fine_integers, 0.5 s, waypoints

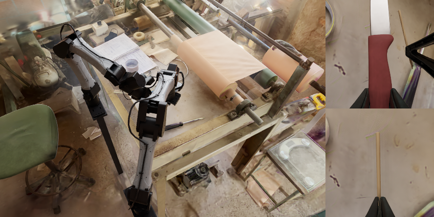R 337 54 90, 13 21 -97, 53 -84 -11, 2. L 263 99 111, 64 -19 -74, 32 -81 49, 21. Camera -39 -581 937, 30 56 -77, 88 -48 -1
33715,5370,8966,-28538,-8059,-2728,207,26261,9872,11084,25369,6795,8559,2081

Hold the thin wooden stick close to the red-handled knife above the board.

34290,-2357,11493,-30031,-3989,-3916,0,26330,9591,12695,22410,6940,6608,0
